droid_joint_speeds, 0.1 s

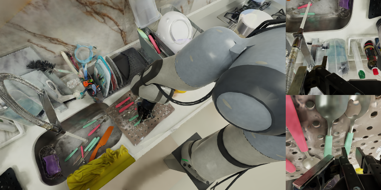R joints -6 6 12 -156 56 139 -133, 322 -166 229, -17 54 -82, -98 -2 19, 23. L joints 5 -63 5 -159 2 125 9, 346 352 594, 48 2 -88, 2 100 3, 87. Camera 131 -47 1014, 36 -26 -90, -58 -81 0

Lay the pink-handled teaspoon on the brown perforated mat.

[0.00, -0.07, -0.01, -0.02, -0.04, -0.06, 0.06, 0.74, 0.00, 0.00, 0.00, 0.00, 0.00, 0.00, 0.00, 0.00]
